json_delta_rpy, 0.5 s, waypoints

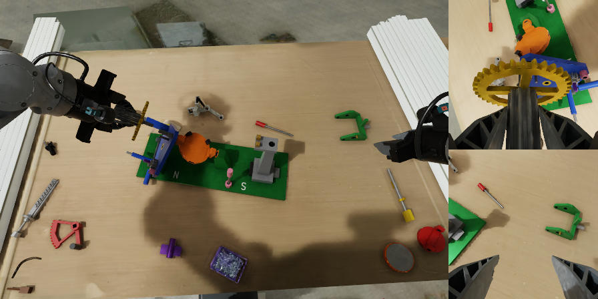R 371 -360 235, 54 19 -82, 34 -94 0, 50. L 450 209 260, 29 -44 -85, -76 43 -48, 28. Camera 101 15 757, 46 -2 -89, -5 -100 0

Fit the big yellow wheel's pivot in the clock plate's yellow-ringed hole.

{"right": {"position": {"x": -0.2, "y": 0.1, "z": -0.1}}, "left": {"position": {"x": -4.2, "y": 72.5, "z": -25.3}, "rotation": {"roll": 3.9, "pitch": 2.4, "yaw": 1.9}, "grip": 0.00}}
